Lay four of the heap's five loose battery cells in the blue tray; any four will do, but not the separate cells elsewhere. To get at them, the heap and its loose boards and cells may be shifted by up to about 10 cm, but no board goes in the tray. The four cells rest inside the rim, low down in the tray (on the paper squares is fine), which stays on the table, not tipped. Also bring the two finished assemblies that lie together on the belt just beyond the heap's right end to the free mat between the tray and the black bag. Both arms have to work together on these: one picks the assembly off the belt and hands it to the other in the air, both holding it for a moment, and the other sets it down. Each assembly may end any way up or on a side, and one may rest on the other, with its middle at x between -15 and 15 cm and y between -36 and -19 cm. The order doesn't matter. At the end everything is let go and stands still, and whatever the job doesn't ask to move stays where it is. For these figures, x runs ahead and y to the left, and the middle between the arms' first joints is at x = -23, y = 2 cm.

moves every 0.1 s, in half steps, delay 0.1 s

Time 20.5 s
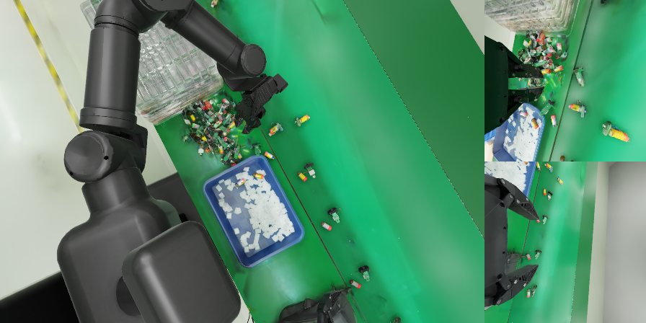C586 R579705170564559550562500421108e465693126 L499745305480596479571499430024e452632335

L504516585495492509500e529522492
L500518556498494506500e520524493
L499512519
L503504503
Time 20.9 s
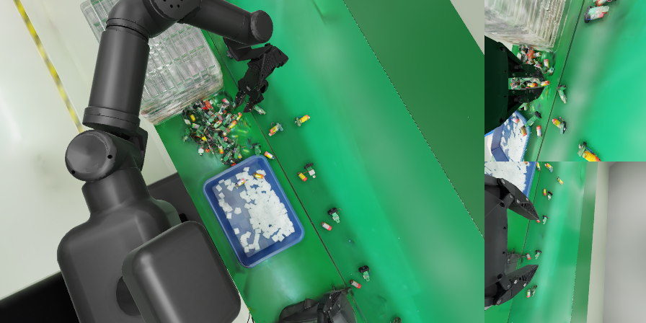C586 R579705170564559550562500421108e465693126 L500748318477594475574501433024e456634334

L502500494
L501500496
L501500496
L501500496
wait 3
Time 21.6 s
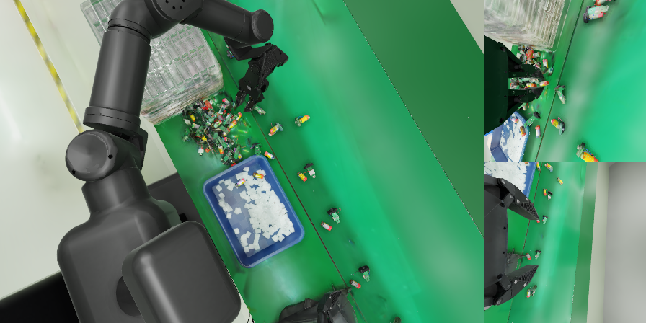C586 R579705170564559550562500421108e465693126 L500748318477594475574500433024e457635334

hold
L496518494
L494536489
L487544491
L486544492
L490534494
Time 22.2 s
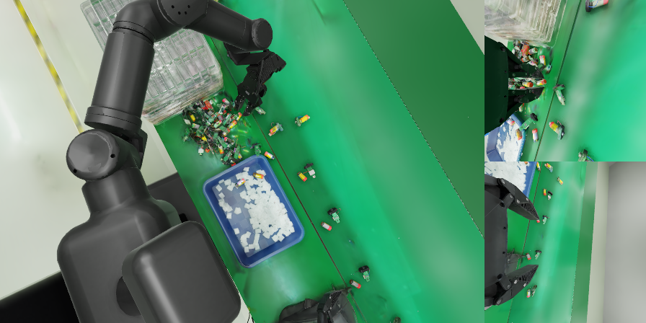C586 R579705170564559550562500421108e465693126 L498756315477594474574499433024e458638333

L491526496
L496518500
L495512502
L499506504e492512499
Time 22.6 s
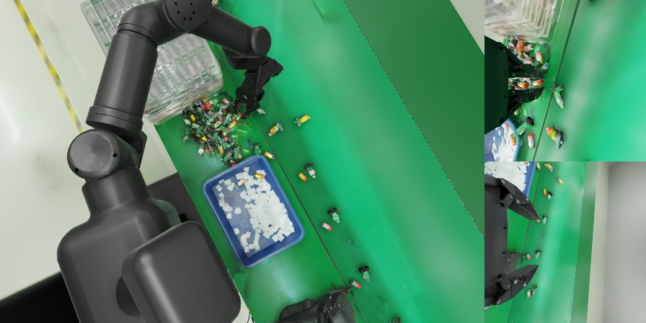C586 R579705170564559550562500421108e465693126 L497760314477594474574500433024e459640333

L499504504e491510501
hold
L496500505
L498500506
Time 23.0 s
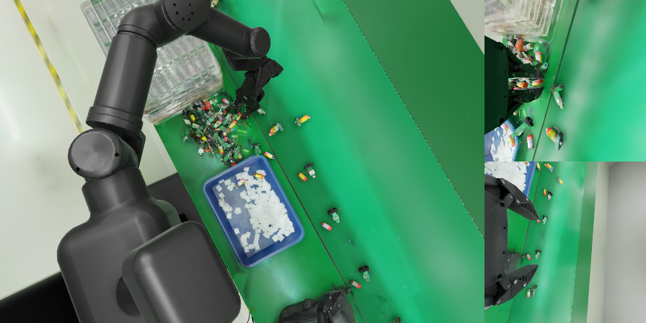C586 R579705170564559550562500421108e465693126 L497760314477594474574500433024e458641333

L499500504
hold
hold
L499500502500500500476
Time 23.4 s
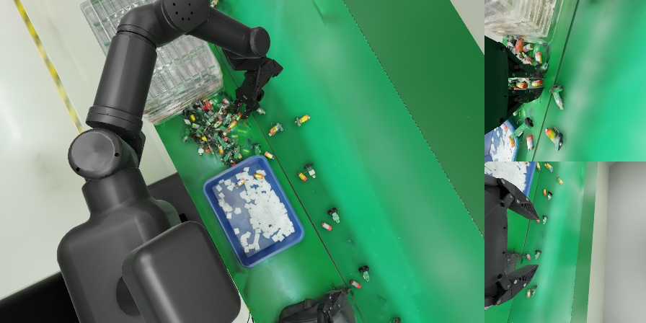C586 R579705170564559550562500421108e465693126 L497760314477594474574500433024e458641333

L499500502500500500476
L502500501500500500484
L504500501500500500485
L511500500500500500485
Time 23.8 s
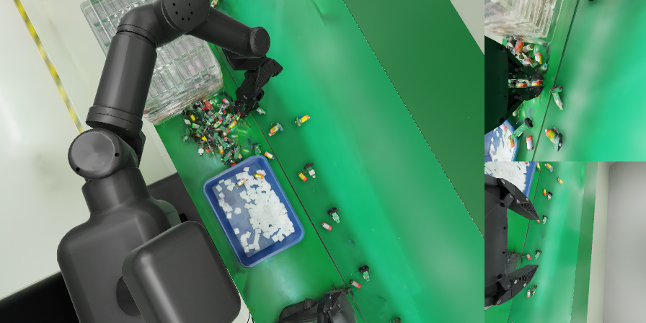C586 R579705170564559550562500421108e465693126 L497760315477594475574500433016e459641332

L519498496
L527494497
L530488499
L532468506e504500500
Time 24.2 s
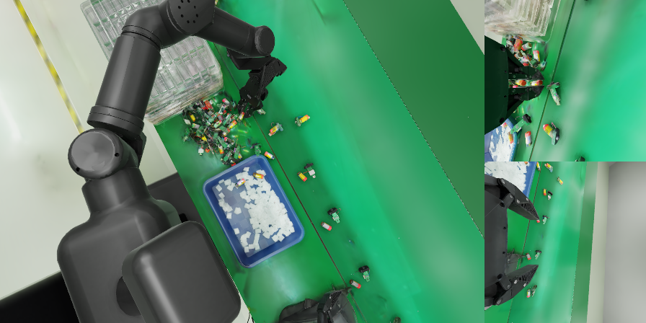C586 R579705170564559550562500421108e465693126 L502759314477594475574500433016e461641332

L532448512e495492502
L530444490
L525444469
L522462425
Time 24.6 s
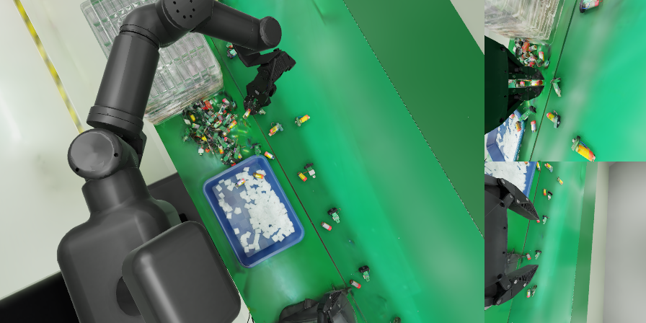C586 R579705170564559550562500421108e465693126 L507748313476594475574501433016e461639332

L522480393
L517492367
L517496361498504499490
L514498358e532528484
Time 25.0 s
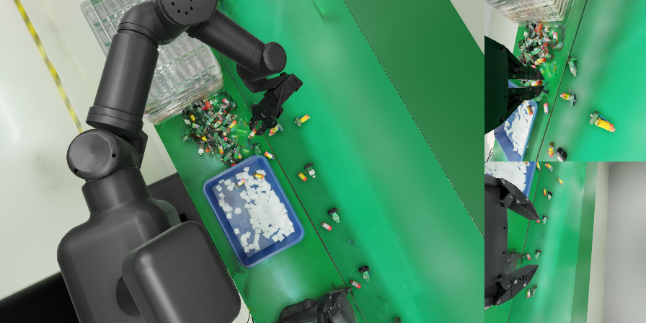C586 R579705170564559550562500421108e465693126 L512746289477594475574500433016e463639331

L512498357e536540478
L511500354497504501490
L511500354
L511504367
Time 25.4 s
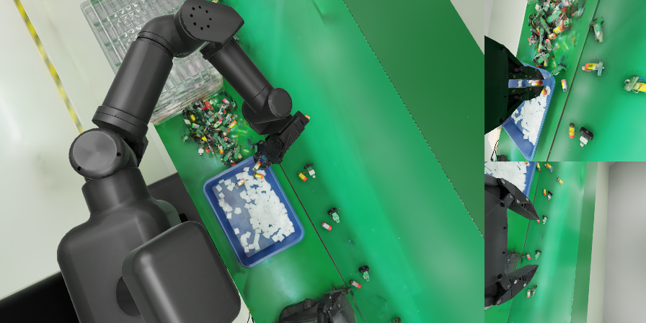C586 R579705170564559550562500421108e465693126 L515746261477594476573501432016e472645326

L509506377e546556453
L504520412e527558459
L500534438
L499544474
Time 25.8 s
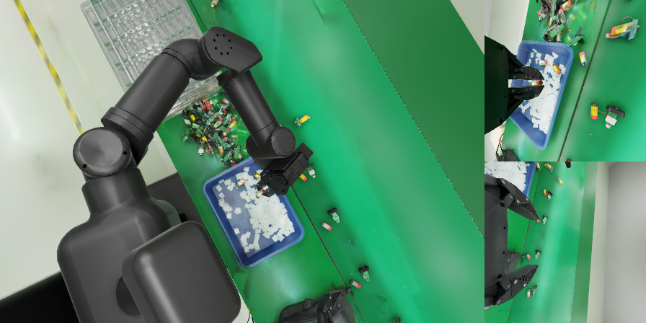C586 R579705170564559550562500421108e465693126 L517750243476594476573500432015e479655318

L499546491
L496536500e479546488
L494524498e474548490
L495512492
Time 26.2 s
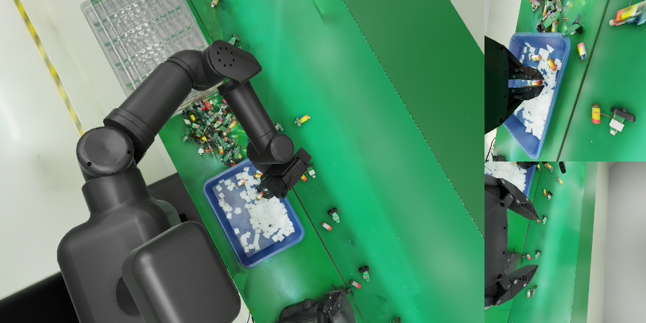C586 R579705170564559550562500421108e465693126 L517756242476594476573501431015e479660315

L499504497
hold
hold
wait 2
L499496497500502500534
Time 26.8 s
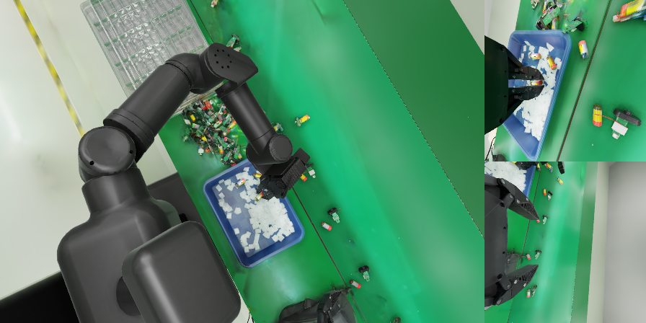C586 R579705170564559550562500421108e465693126 L517757242476594475573500432015e478663315

L499492497500502500534
L501474503498502499528
L505458508498500499511e480502512
L513456537501500498500e472496522
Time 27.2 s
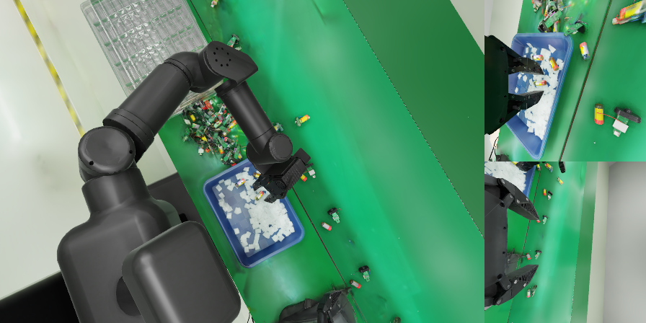C586 R579705170564559550562500421108e465693126 L517752243476594476572501431046e476661317

L516462558501500496500
L527480596504500495500
L536494617504502495500
L538504624506500496500
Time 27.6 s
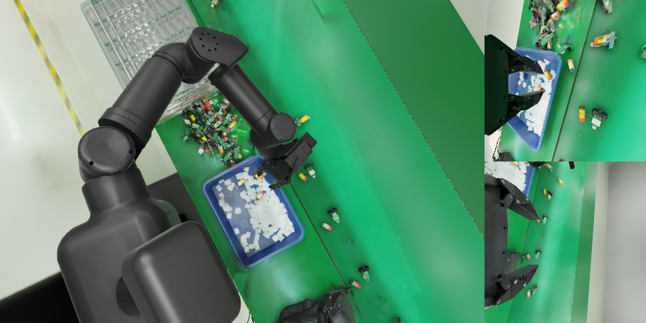C586 R579705170564559550562500421108e465693126 L521748260478595478570500429046e472658321

L536504612504500495500
L527502581
L518502554503498497500
L508500523
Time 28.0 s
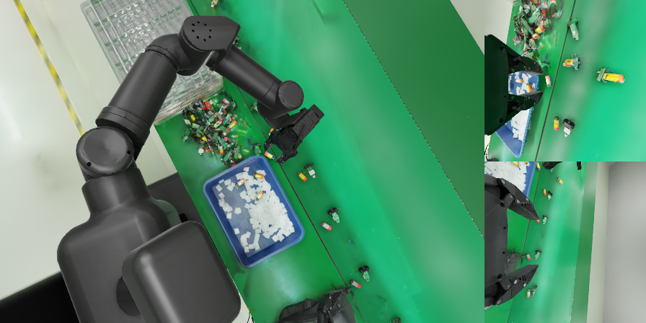C586 R579705170564559550562500421108e465693126 L526749278480596480570500429046e470655324

L503500508
hold
hold
L500518496
L497536492
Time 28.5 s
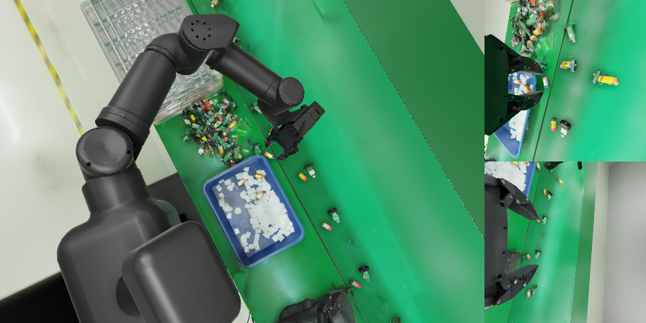C586 R579705170564559550562500421108e465693126 L527750279481596480571500429046e470655324

L488546487
L485546488
L488536491
L490526492
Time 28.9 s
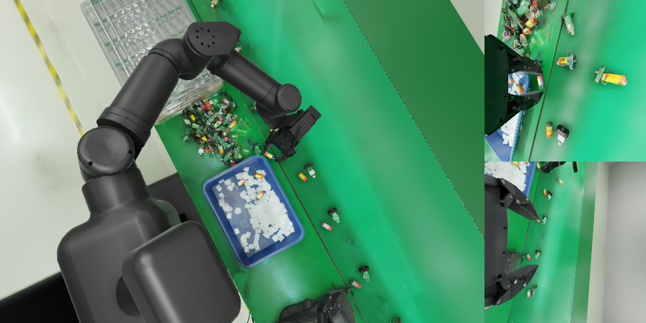C586 R579705170564559550562500421108e465693126 L526758277481596480571500429046e471658322

L494518493
L496512494
L497506497e496514494
L497504497e495512496
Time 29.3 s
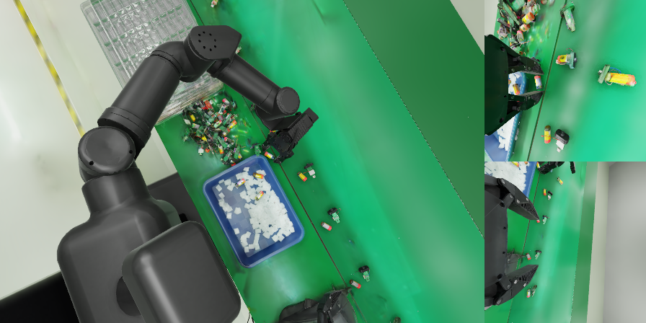C586 R579705170564559550562500421108e465693126 L525760277481596481570500429046e471659321

L497502497
hold
hold
L500500500500500500460
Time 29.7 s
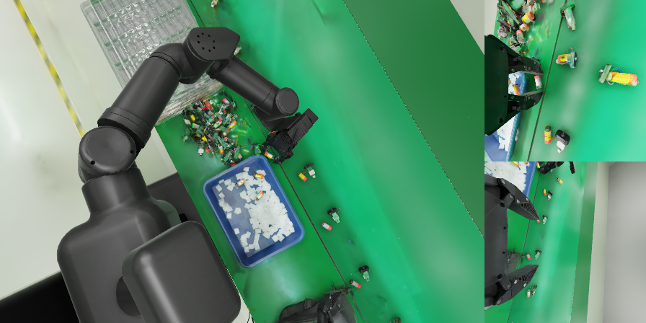C586 R579705170564559550562500421108e465693126 L525761276480596480570500429046e470660321

L500500500500500500460
L500498500500500500462
L500496500500500500462
L505478504500500500462
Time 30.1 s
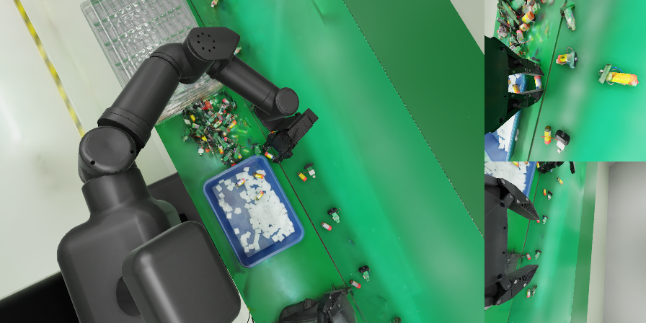C586 R579705170564559550562500421108e465693126 L525760276480596480570500429039e470660321

L510460508
L510444502
L505436491
L487450461500504500490
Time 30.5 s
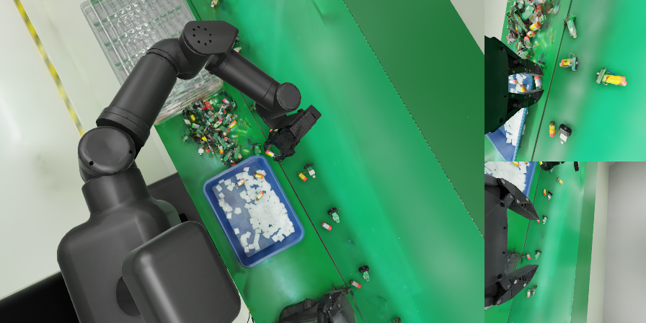C586 R579705170564559550562500421108e465693126 L525751276480596481570500429039e469657323

L471466437
L448484407498506499490
L434498393498508499490
L427502384499510502490
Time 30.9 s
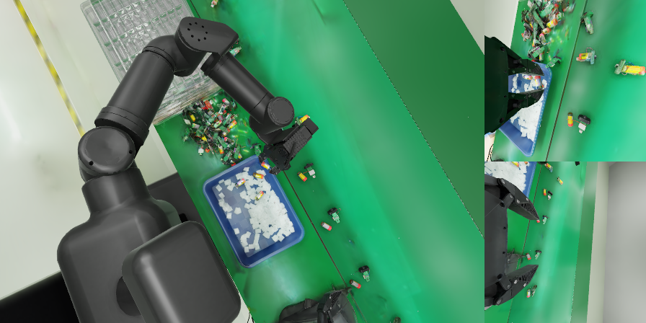C586 R579705170564559550562500421108e465693126 L517746260480596481568500427039e468658323

L429500383499508502490
L438504395497506501490
L442512411497506501490e527520474
L460526442e528510478
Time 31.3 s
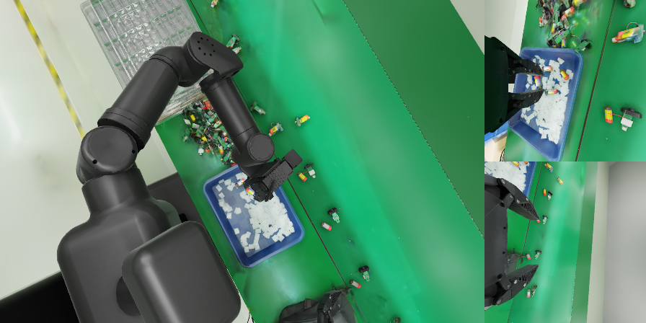C586 R579705170564559550562500421108e465693126 L505748239479596481566500425039e470664319

L477534465
L492540488
L496542494
L498530499
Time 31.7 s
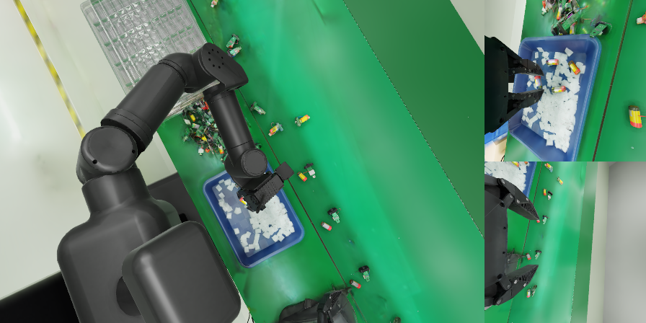C586 R579705170564559550562500421108e465693126 L502755235479596482565500424039e472666316

L496518499
L499510497
L499504497
hold
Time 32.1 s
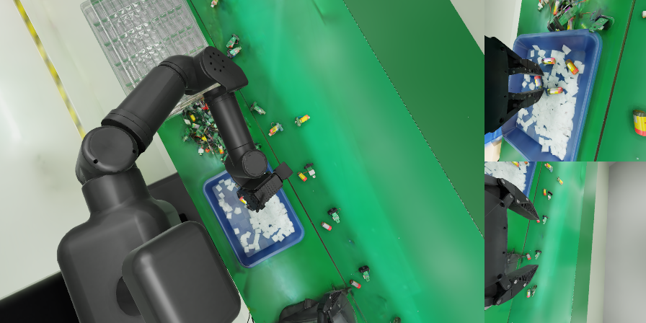C586 R579705170564559550562500421108e465693126 L502758235479596482565500424039e472667315

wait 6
L500496500500502500514
L500492500500502500508
L502472505500500500506
L505454508
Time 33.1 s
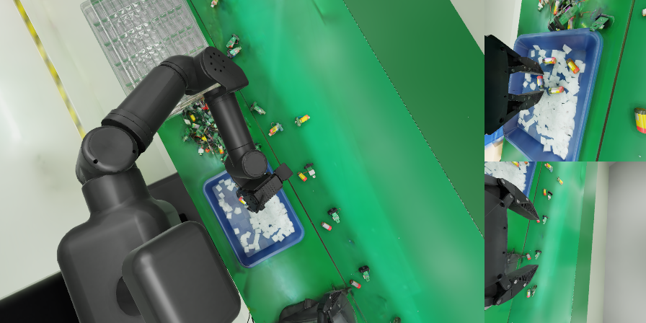C586 R579705170564559550562500421108e465693126 L501755235478596482564500423046e472666316

L519452539504500495500
L529456565507502492500
L543474600508502490500e482440542
L552490621509502488500e477438543
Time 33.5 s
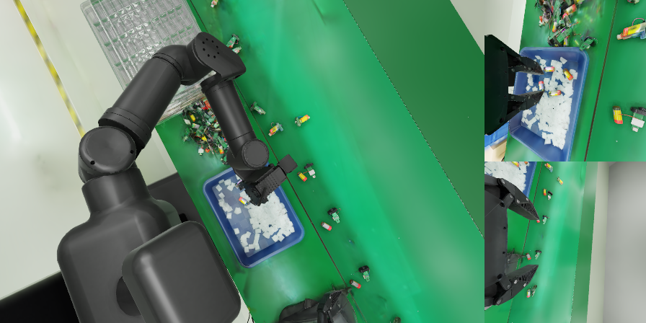C586 R579705170564559550562500421108e465693126 L506747246482597485562499421046e469659322

L558500640513502488500
L555502637512502485500
L555502637512502485500
L553502636511502487500
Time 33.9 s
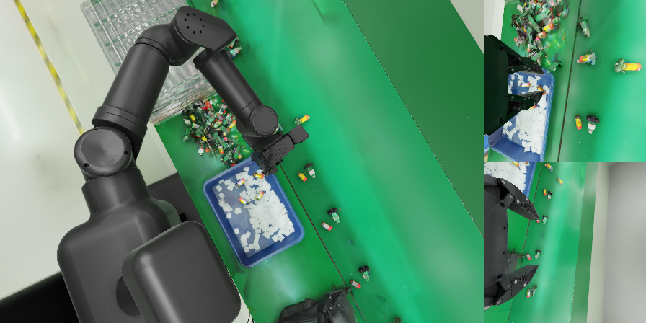C586 R579705170564559550562500421108e465693126 L517748273492599493559499419046e464650328

L552500627511502489500
L548500621511500489500
L535498586507500492500
L521498557504498495500
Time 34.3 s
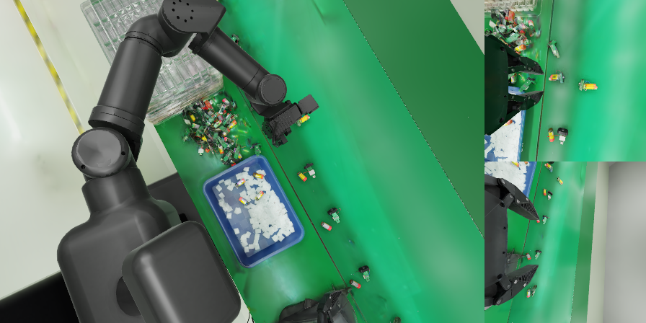C586 R579705170564559550562500421108e465693126 L526748296499600499558500418046e461645331

L511498528
L503498514
L500498504
hold
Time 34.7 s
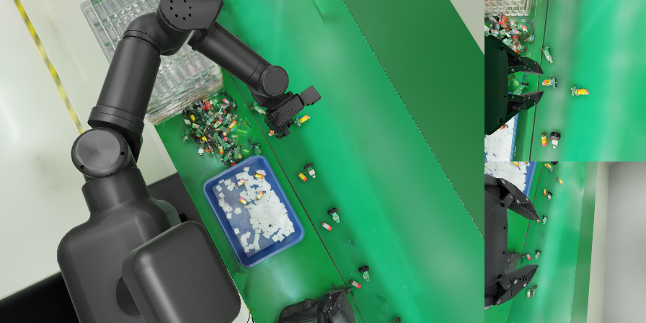C586 R579705170564559550562500421108e465693126 L527748299500600500558500419046e461644331

Le504490500
Le506490500
hold
hold
hold
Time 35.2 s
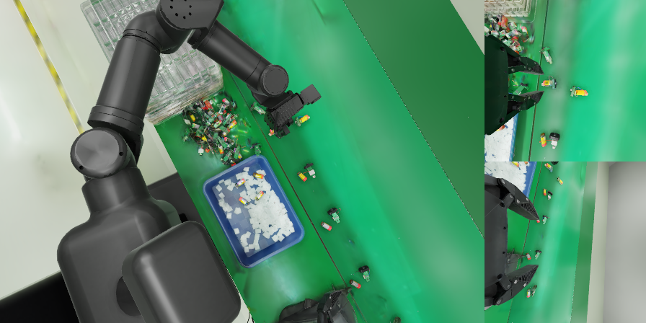C586 R579705170564559550562500421108e465693126 L527748299500600500558500419046e461643331

hold
hold
hold
hold
L503520499500488500495
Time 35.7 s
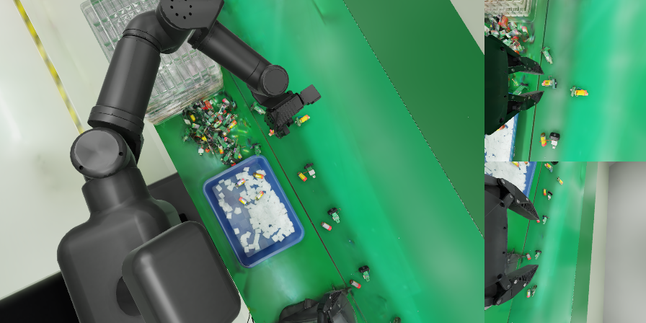C586 R579705170564559550562500421108e465693126 L527748299500600500558500419046e461644331

L504538500500476500495
L499548497499476502500
L498548499501480503500
L496538499501490503500
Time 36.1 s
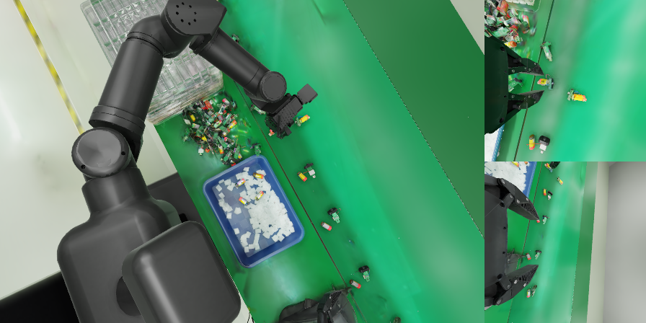C586 R579705170564559550562500421108e465693126 L529756299500600500571500429042e462647330

L496530500
L497520503
L497514503
L497506501
